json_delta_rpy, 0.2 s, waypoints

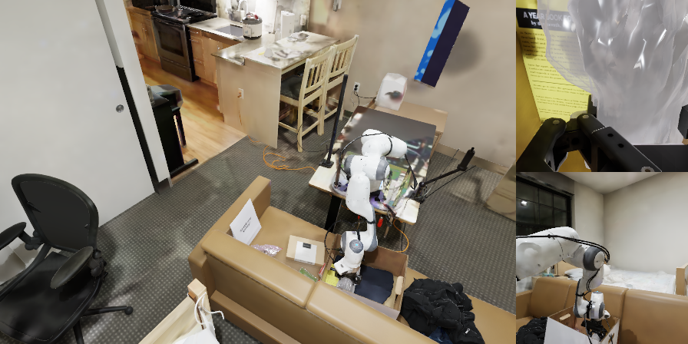R 599 70 99, 0 6 -100, -8 100 6, 70. Camera 1578 46 1680, -65 -36 -66, -48 87 0

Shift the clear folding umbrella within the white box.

{"arm": {"position": {"x": -1.6, "y": -0.4, "z": 2.1}, "rotation": {"roll": 0.2, "pitch": 0.4, "yaw": -0.1}, "grip": 1.00}}
